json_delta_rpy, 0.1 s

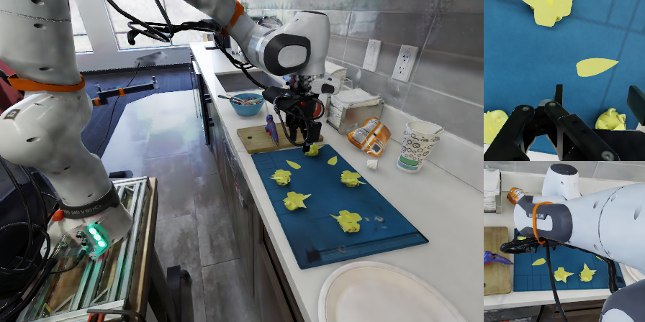R 590 47 85, 0 -1 -100, -16 99 -1, 69. Camera 289 -535 451, 17 82 -55, 97 -22 -4

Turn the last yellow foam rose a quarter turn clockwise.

{"arm": {"position": {"x": 9.1, "y": 7.1, "z": -0.5}, "rotation": {"roll": 0.0, "pitch": 0.0, "yaw": 1.3}}}
